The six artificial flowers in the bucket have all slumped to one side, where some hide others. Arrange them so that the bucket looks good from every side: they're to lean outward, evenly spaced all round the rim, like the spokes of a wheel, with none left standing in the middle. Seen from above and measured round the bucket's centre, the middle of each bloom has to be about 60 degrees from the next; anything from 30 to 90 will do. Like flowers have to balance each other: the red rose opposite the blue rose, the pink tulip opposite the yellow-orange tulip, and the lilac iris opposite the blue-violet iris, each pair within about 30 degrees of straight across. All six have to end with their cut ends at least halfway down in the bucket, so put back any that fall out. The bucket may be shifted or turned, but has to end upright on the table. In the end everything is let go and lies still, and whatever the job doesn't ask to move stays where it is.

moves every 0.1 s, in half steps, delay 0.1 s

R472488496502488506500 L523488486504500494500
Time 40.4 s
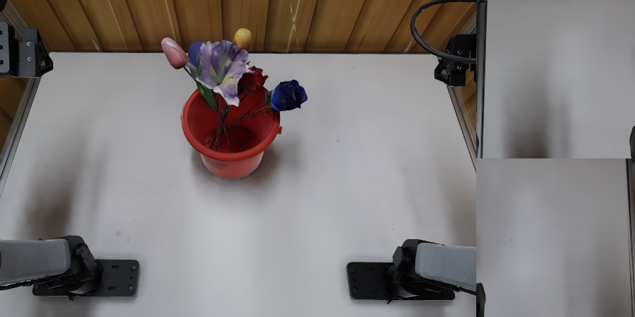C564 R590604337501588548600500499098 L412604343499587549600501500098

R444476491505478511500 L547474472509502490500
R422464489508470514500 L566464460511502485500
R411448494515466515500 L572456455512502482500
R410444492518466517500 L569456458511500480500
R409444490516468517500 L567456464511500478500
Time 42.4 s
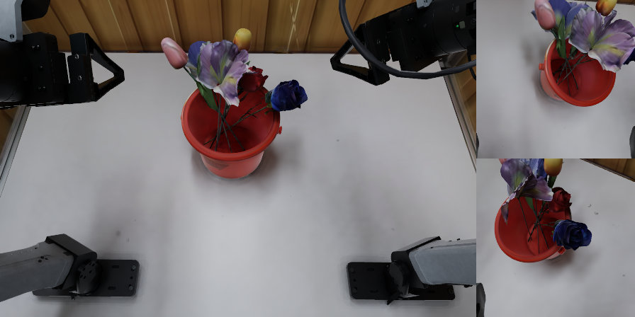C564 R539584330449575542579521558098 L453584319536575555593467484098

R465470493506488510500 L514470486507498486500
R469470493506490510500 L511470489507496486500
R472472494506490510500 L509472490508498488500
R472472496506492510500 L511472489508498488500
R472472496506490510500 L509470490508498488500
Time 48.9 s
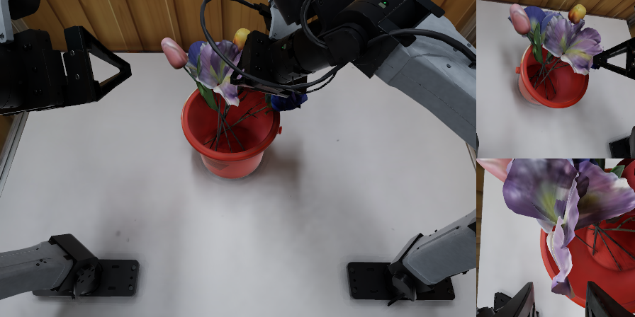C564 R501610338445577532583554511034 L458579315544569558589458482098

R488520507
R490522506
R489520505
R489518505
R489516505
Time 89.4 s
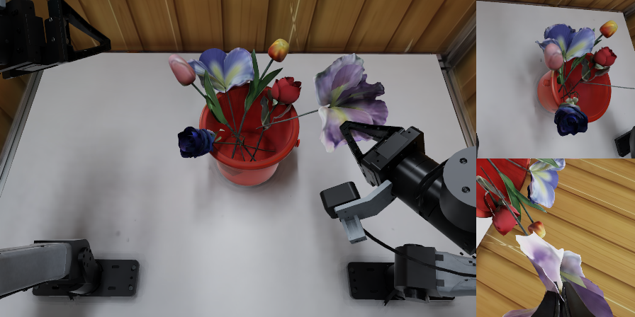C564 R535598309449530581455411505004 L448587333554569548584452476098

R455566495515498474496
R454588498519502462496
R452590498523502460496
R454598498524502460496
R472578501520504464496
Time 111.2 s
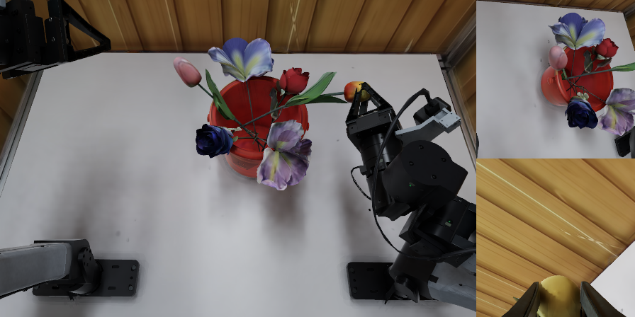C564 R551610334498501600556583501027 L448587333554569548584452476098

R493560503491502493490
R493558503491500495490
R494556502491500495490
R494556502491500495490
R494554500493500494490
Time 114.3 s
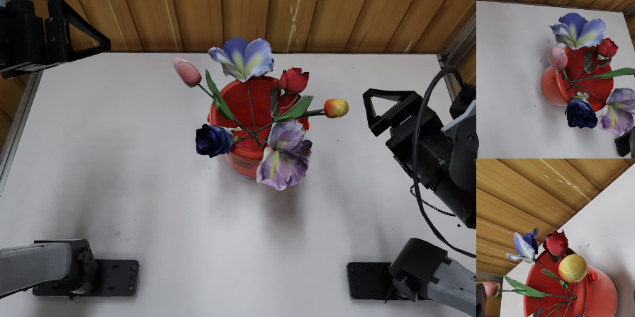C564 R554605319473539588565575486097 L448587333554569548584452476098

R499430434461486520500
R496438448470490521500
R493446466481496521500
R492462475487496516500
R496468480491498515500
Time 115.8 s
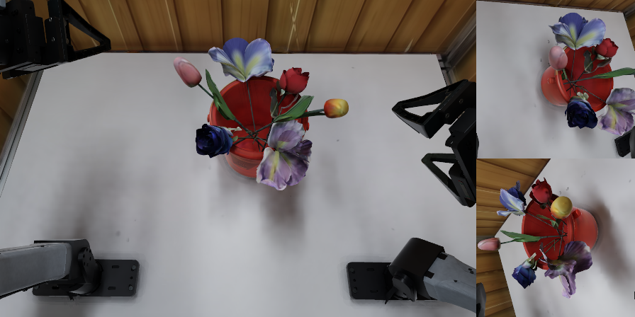C564 R556594304463564567560571465098 L448587333554569548584452476098

R499484498
R497490499
R500494500
hold
hold
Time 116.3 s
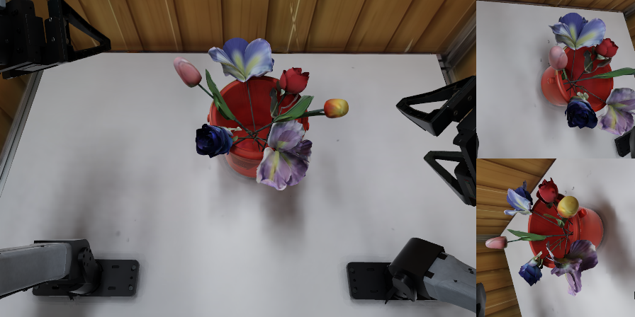C564 R556592304461563568559573466098 L448587333554569548584452476098

hold
hold
hold
hold
hold
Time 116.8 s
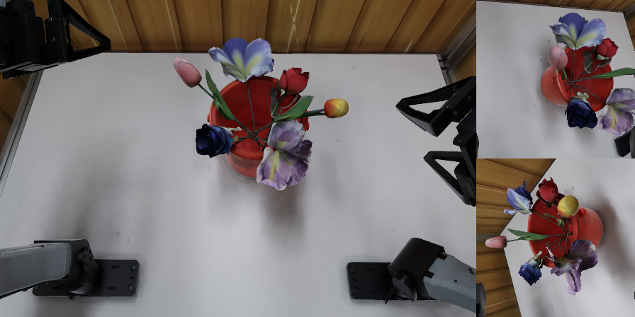C564 R556592304461563568559573466098 L448587333554569548584452476098

hold
hold
hold
hold
hold
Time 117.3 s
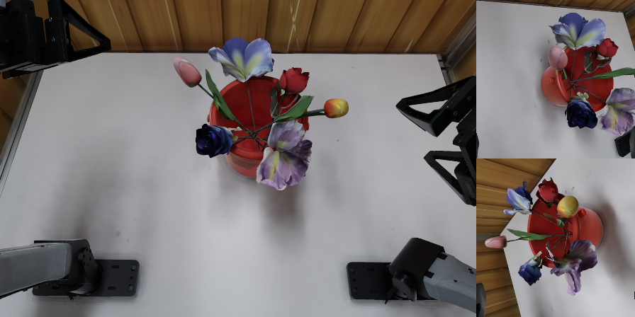C564 R556592304461563568559573466098 L448587333554569548584452476098

hold
hold
hold
hold
hold
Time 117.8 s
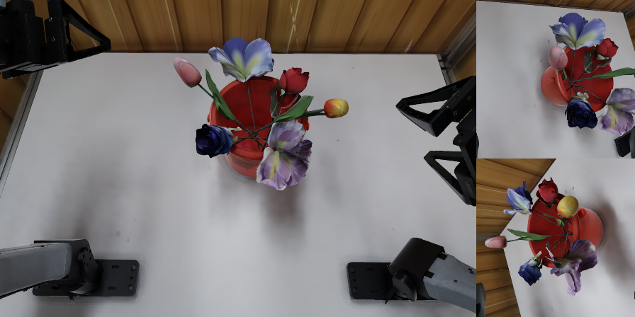C564 R556592304462563568559573466098 L448587333554569548584452476098

done
